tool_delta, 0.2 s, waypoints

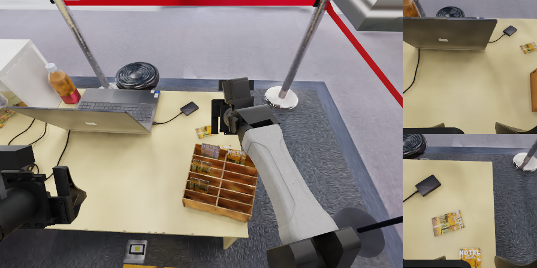R 87 516 373, -2 74 68, 100 2 1, 71. L -284 403 118, 0 67 75, 100 0 0, 74. Camera 644, 0 82 57, 100 0 0

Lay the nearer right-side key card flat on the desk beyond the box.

R526504420497505500501 L500500500500500500500
